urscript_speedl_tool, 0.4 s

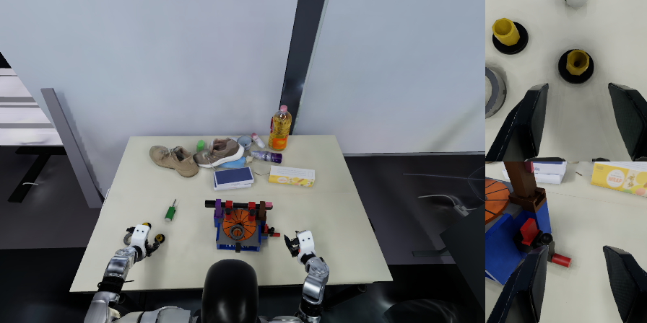R 207 862 393, -34 36 87, 93 2 36, 42. L -316 932 392, 18 73 66, 98 -4 -22, 48. Camera 987, 2 75 66, 100 -3 0

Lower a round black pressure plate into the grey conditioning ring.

speedl(in_tool([0.000, 0.000, 0.000, 0.00, 0.00, 0.00]), a=5) # right
rq_move(126) # right
speedl(in_tool([0.003, -0.001, 0.030, -0.06, 0.04, 0.09]), a=5) # left
rq_move(115) # left
